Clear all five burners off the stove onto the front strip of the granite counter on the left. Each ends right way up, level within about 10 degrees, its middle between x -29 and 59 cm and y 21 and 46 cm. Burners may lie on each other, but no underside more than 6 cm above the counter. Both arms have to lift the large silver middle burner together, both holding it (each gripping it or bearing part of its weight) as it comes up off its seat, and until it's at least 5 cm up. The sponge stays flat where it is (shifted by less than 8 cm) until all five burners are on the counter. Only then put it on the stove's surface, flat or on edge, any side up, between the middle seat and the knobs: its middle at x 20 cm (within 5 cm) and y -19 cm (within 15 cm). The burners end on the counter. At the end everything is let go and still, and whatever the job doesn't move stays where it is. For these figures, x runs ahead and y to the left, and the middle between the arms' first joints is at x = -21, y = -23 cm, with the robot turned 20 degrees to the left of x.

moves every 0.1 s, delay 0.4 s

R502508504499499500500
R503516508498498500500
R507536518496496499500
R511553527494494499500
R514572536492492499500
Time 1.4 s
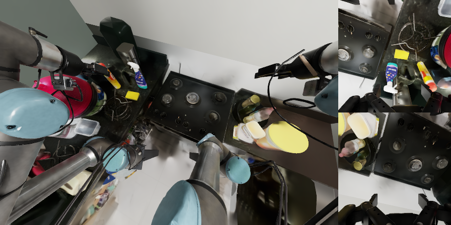C568 R596583325503587548400500506088 L415583334504587549400501507087

R516586543490490499500
R518595547489489499494
R518600549489488498494
R518602550489488498493
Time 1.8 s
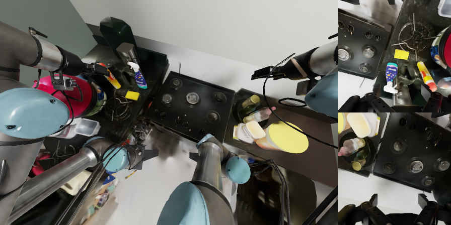C568 R598590328502589546400501503088 L415583334504587549400501507087

R518603550489488498490
R519604551488488498500
R519604551488488498500
R519604551488487498500
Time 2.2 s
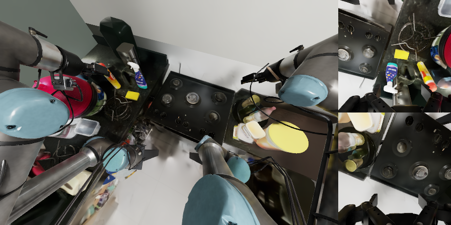C568 R602612339499592538400502494085 L415583334504587549400501507087

R519604551488487498500
R519603551489487498500
R519603550489488499500
R518600547490489499500
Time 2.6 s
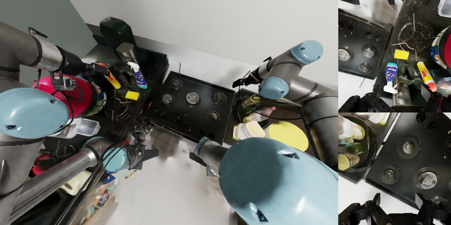C568 R607637352497596529401502484078 L415583334504587549400501507087

R517598543490490499500
R514593536492491499500
R512589531493493499500
R508576522495495499500
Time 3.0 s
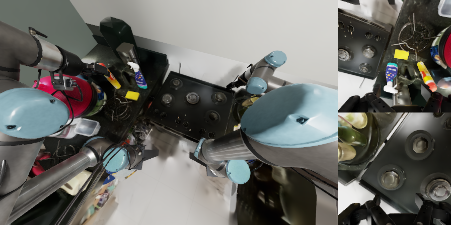C568 R611661364496598519404502474077 L415583334504587549400501507087

R506563515497496499500
R503543509
R502527505
R501514503
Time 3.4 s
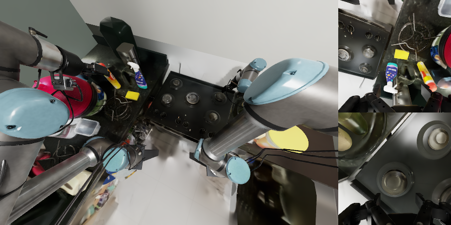C568 R615684373496599512406500466077 L415583334504587549400501507087

R501507502
R500503501
hold
hold
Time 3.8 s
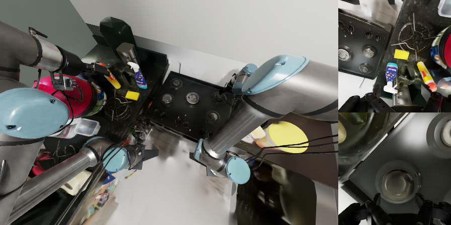C568 R616696376496599510407500464077 L415583334504587549400501507087

R500497499
R500497499
R500497499
R500497499
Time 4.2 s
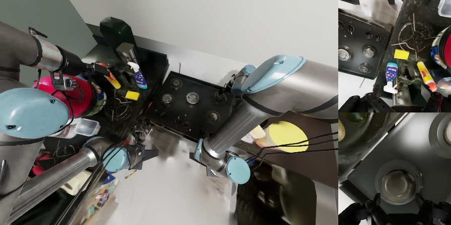C568 R616697376496599510407500464077 L415583334504587549400501507087

hold
hold
hold
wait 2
R499509499
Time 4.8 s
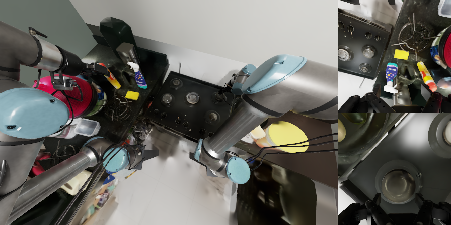C568 R616697376496599510407500463077 L415583334504587549400501507087

R497517497
R497524497
R497528496
R497523497
R498516498
R499510499
R499506500
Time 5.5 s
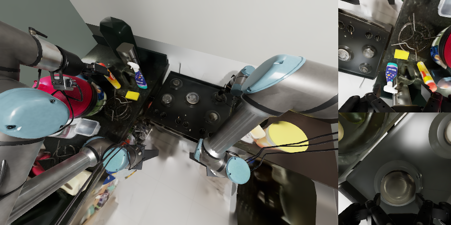C568 R616699376496599510407500464077 L415583334504587549400501507087

R499504500
R499503500
R499502500
hold
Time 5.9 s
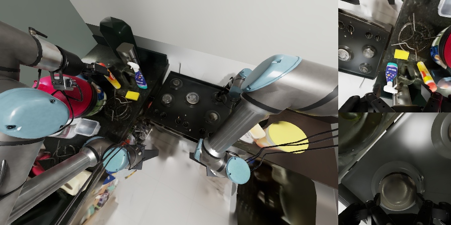C568 R615703375496599510407500464077 L415583334504587549400501507087

hold
hold
R500501500
R500502500
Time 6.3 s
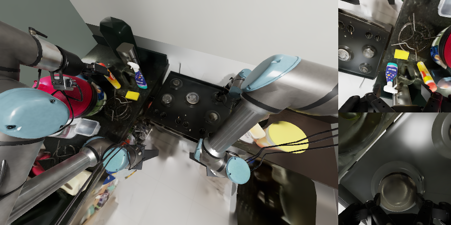C568 R615704375496599510407500464077 L415583334504587549400501507087

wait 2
R500502500
R500502500
R500503500
R500503500
R500503500
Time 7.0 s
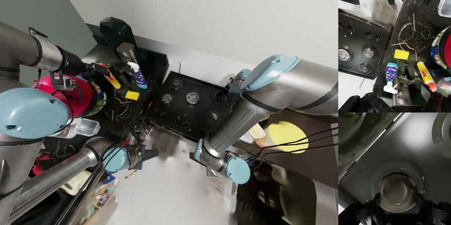C568 R615705375496599510407500464077 L415583334504587549400501507087

R500503500
R500503500
R500503500
R500502500
R500502500
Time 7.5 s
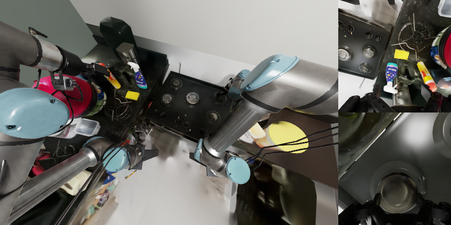C568 R615706375496599510407500464077 L415583334504587549400501507087

R500502500
R500502500
R500503500
R500503500
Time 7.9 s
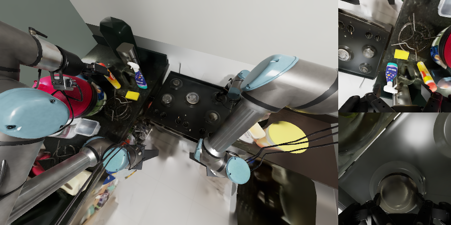C568 R615707375496599510407500464077 L415583334504587549400501507087

R500503500
R500503500
R500502500
R500503500
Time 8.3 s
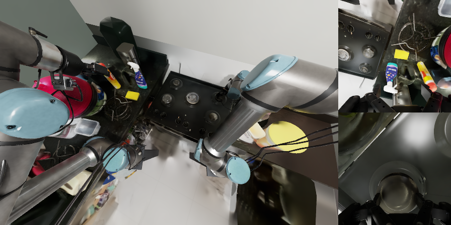C568 R615707375496599510407500464077 L415583334504587549400501507087

R500500500500500500495
R500500500500500500495
R500499499500500500495
R500498499
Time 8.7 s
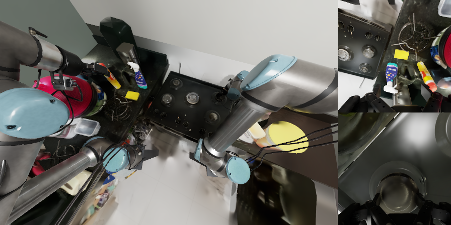C568 R615708375496599510407500464078 L415583334504587549400501507087

R499495497
R499492495
R499491496
R500491498
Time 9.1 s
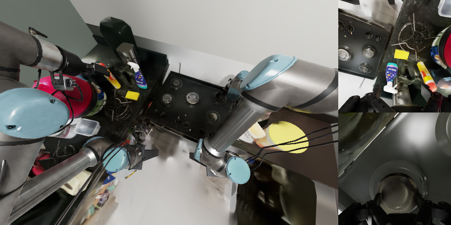C568 R615708376496599511407501464075 L415583334504587549400501507087

R501493499
R501494499
R501494499
R501495500
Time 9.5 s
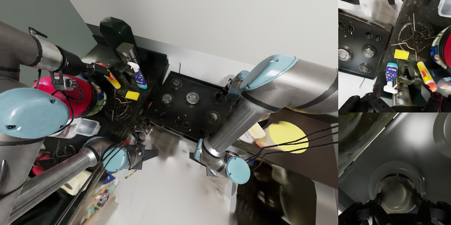C568 R614707375496599510407500464073 L415583334504587549400501507087

R501496500
R501498500
hold
hold
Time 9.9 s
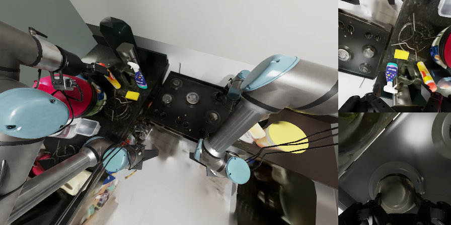C568 R614705374496599510407500464073 L415583334504587549400501507087

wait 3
R502502501499501500500
R503504502
R503504503
R502504502
R501504501499501501491
R500504500499500501491
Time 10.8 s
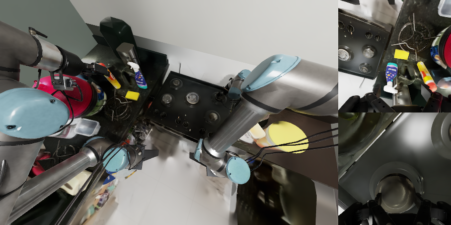C568 R615705374496599510407500464073 L415583334504587549400501507087

R500503500499500500472
R499502500500500500472
R499501500500500500480
R499501500500500500481
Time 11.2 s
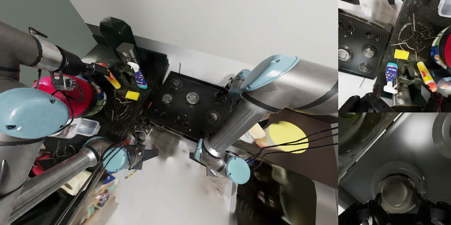C568 R615705375497599510407500464073 L415583334504587549400501507087

R499501500500500500486
R499501500500500500486
R499492500500500500460
R499482500500500500460
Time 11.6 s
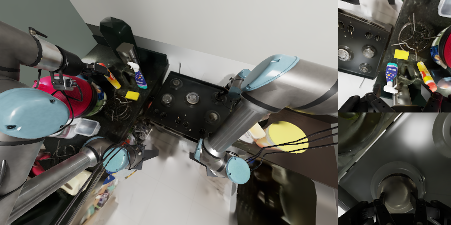C568 R616705375496600509407500464058 L415583334504587549400501507087

R491461501500500500460
R484441504
R459438509
R436442513
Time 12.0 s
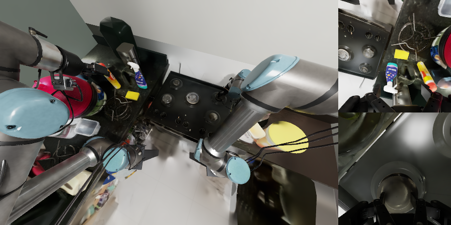C568 R616705375496600509407500464058 L415583334504587549400501507087

R415454517
R401465520
R393473521
R389477522
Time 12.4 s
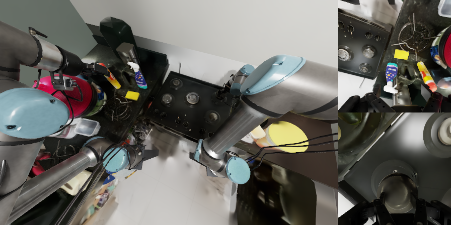C568 R611695376496600509407500465058 L415583334504587549400501507087

R387480522
R386481522
R386482522
R385483522
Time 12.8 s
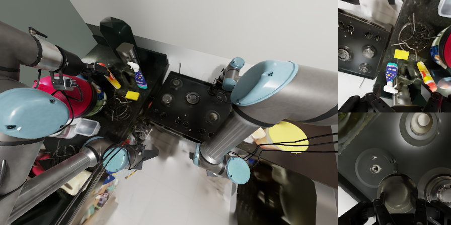C568 R589686380496600509407500464058 L415583334504587549400501507087

R385484522
R385484522
R385484522
R385484522
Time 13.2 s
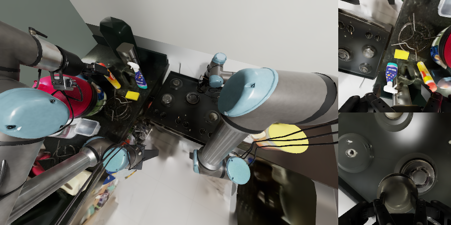C568 R562682385496600509407500464058 L415583334504587549400501507087

R385485522
R385485522
R385486523
R386487525
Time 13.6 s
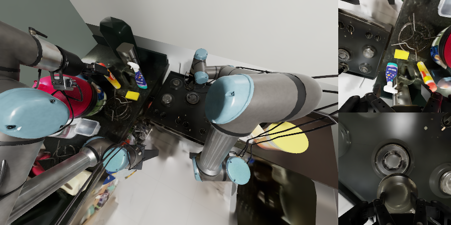C568 R535678391496600509407500464058 L415583334504587549400501507087

R386488528
R387490531
R388493534
R389495537
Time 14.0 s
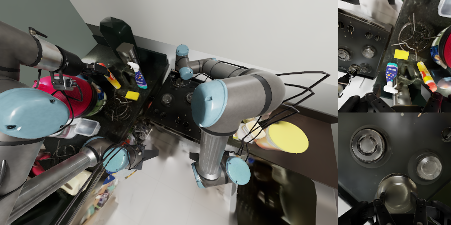C568 R507675396497600509407500464058 L415583334504587549400501507087

R393499540
R397503541
R418513534
R438522525
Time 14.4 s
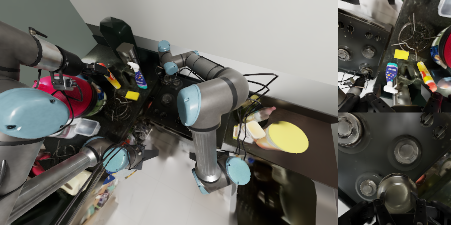C568 R480672404497600509407500464058 L415583334504587549400501507087

R461524515
R477522508
R488515504
R494509502
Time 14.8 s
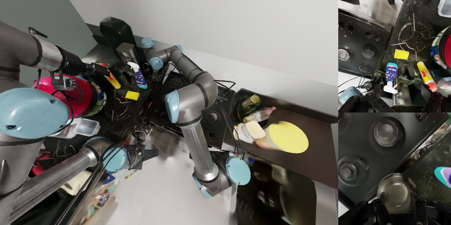C568 R456673413497600509407500464058 L415583334504587549400501507087

R497504501
R498501500
R499501500
R499501499
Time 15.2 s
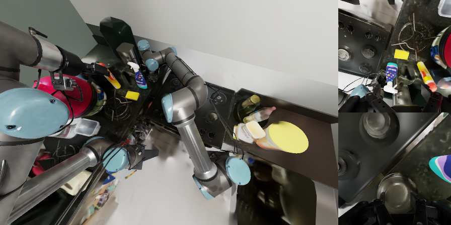C568 R449679416497600509407500464058 L415583334504587549400501507087

hold
hold
R500501499499500500514
R500501499499500500514
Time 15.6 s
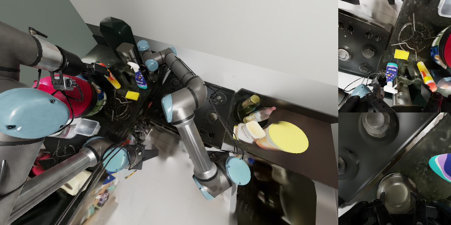C568 R448679416497599510407500464058 L415583334504587549400501507087

R503492497499500500514
R505484496499500500514
R522475488500500500512
R539466480
R562470469
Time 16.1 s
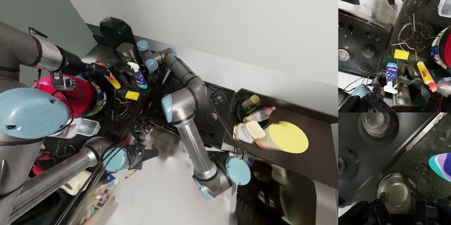C568 R448679416497599509407500464059 L415583334504587549400501507087

R579478459
R590487450
R596494445501499501500
R598500441
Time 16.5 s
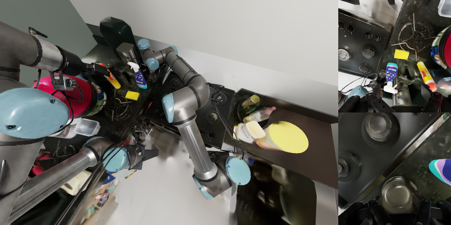C568 R452676414497600509407500464072 L415583334504587549400501507087

R599504438
R599507436501498501500
R598509435
R597511435502498501495
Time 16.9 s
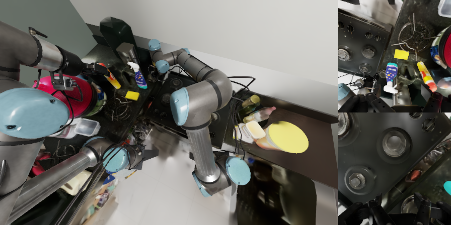C568 R472672404497600509407500464072 L415583334504587549400501507087

R597512434502498501495
R596513434502498501493
R596514434502498501490
R595514434502498501500
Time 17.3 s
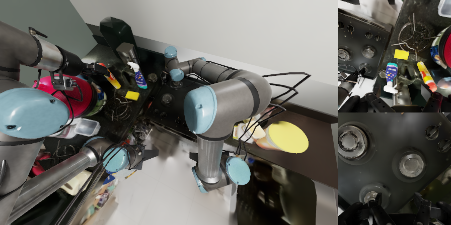C568 R496674390496599509407500463072 L415583334504587549400501507087

R595514434502498501500
R595514434502498501500
R595514434502498501500
R595515434502498500500
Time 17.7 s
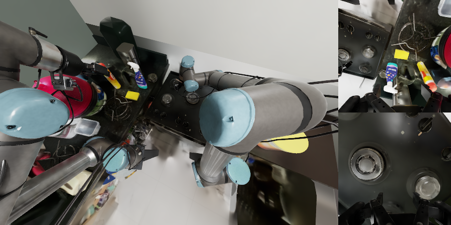C568 R519678375495599511408499462067 L415583334504587549400501507087

R594515434502498500500
R594515434502498500500
R594515434502498501500
R591518436502498501500
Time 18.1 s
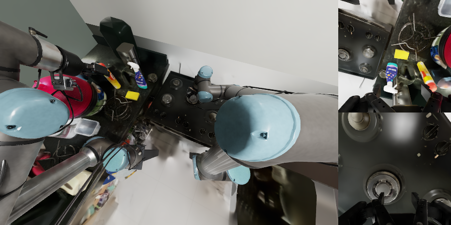C568 R543682360494599512408499460062 L415583334504587549400501507087

R588521438502498501500
R578530444502498501495
R569537450502498500495
R550540463501499500495
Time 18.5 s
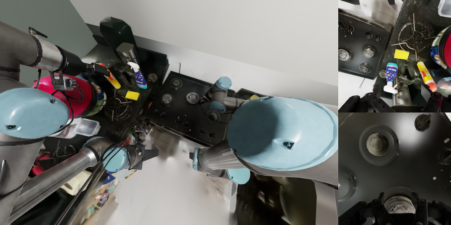C568 R566686345494599513409500458062 L415583334504587549400501507087

R534540474
R519530484
R510519490
R504511494
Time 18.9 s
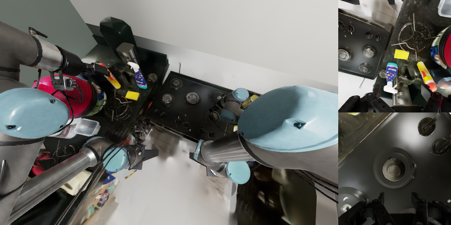C568 R586693332493599514410500457060 L415583334504587549400501507087

R502505497
R500502498
hold
hold
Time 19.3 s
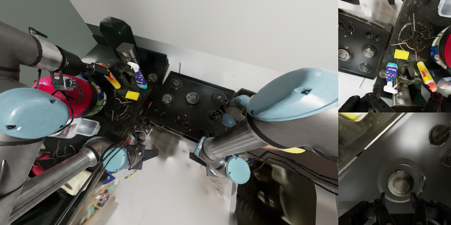C568 R593701327493599514410500457057 L415583334504587549400501507087

hold
hold
hold
hold
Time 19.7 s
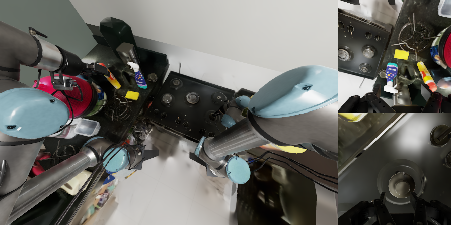C568 R593702327493599514410500457057 L415583334504587549400501507087

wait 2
R498504497
R495508493
R494513492
R493518491
R495520493
R496520495
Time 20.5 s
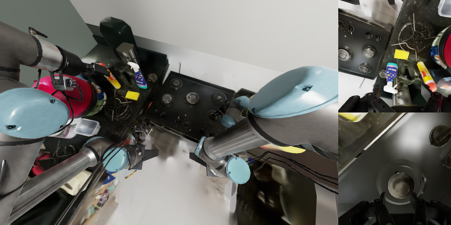C568 R593702326493599515410500457057 L415583334504587549400501507087

R498516497
R499511498
R499507499500500500492
R499504499500500500492
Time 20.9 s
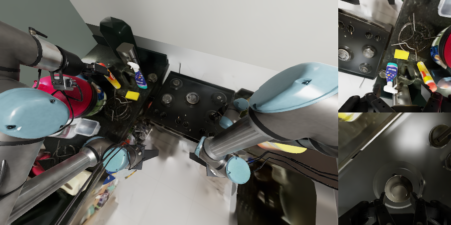C568 R591705324493599515410500457057 L415583334504587549400501507087

R499502500500500500467
R500501500500500500467
R500500500500500500474
R500500500500500500475
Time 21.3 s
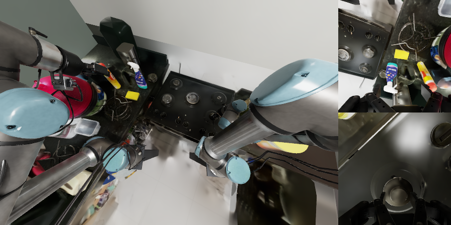C568 R591708324493599515410500457057 L415583334504587549400501507087

R500500500500500500485
R500500500500500500485
R500491500500500500461
R500482499500500500461
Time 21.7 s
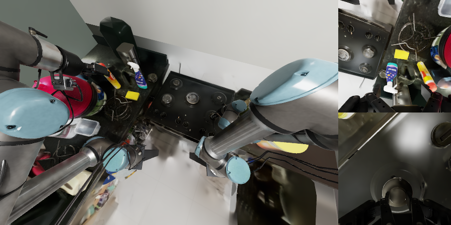C568 R591708324493599515410500457039 L415583334504587549400501507087

R493461504500500500461
R488442509
R468438524
R449439537
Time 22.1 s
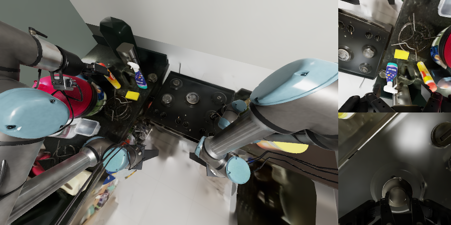C568 R591708324493599515410500457039 L415583334504587549400501507087

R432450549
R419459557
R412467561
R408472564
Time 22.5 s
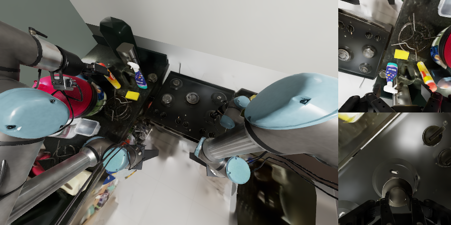C568 R588697326493599515410500457039 L415583334504587549400501507087

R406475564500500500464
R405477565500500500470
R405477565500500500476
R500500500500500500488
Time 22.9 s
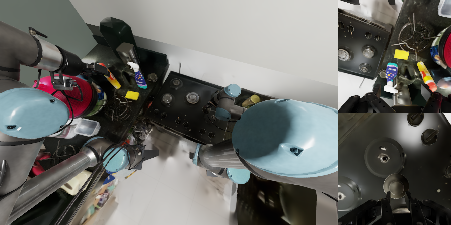C568 R570686339493599515410500457033 L415583334504587549400501507087

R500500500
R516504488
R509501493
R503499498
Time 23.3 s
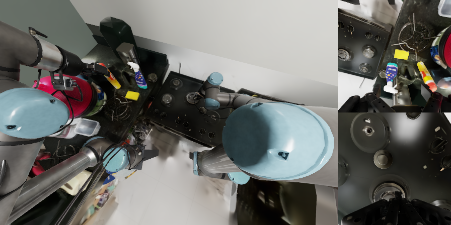C568 R548681354493599515410500457000 L415583334504587549400501507087

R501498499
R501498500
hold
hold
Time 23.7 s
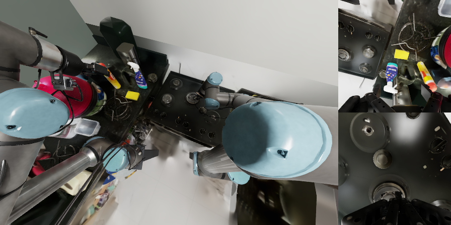C568 R550682353493599515410500457000 L415583334504587549400501507087

hold
hold
hold
R505504497500500500514
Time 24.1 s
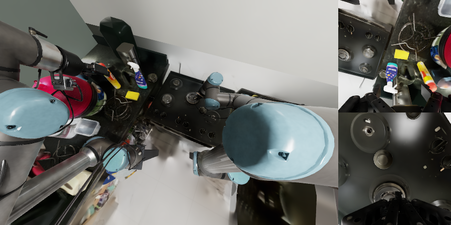C568 R551682352493599515410500457000 L415583334504587549400501507087

R510507495500500500508
R523516487500500500527
R534524481500500499526
R543535476499499499534
R549543472499499499537
